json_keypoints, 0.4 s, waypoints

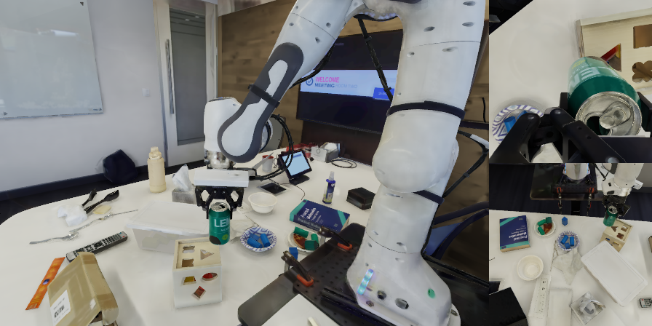R 402 186 255, 0 0 -100, 64 77 0, 65. Camera -100 559 650, 69 -64 -34, -67 -74 4
{"arm": {"points": [401.6, 185.9, 375.3, 374.2, 153.5, 255.3, 428.9, 218.9, 255.4]}}

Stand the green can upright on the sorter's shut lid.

{"arm": {"points": [422.9, 241.8, 368.4, 394.7, 209.8, 248.4, 451.1, 273.5, 248.4]}}
